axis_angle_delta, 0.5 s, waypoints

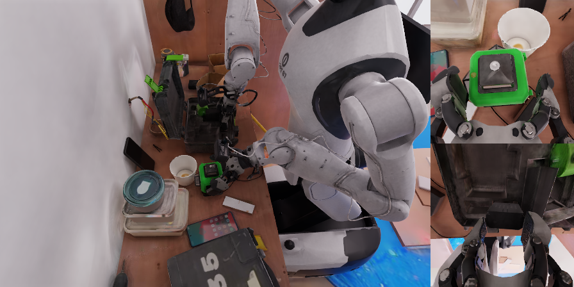R 279 -128 125, 23 -5 -97, 1 -100 6, 56. L 339 115 85, 86 1 -50, 1 -100 0, 107. Camera 357 592 790, -4 -65 -76, -100 6 0

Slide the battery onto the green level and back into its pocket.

right position: -0.2 0.1 -0.9; rotation: 0.02 1.00 0.05 0.2; gripper: 4.6
left position: 0.1 0.0 0.1; rotation: -0.72 -0.70 0.04 0.4; gripper: 7.2
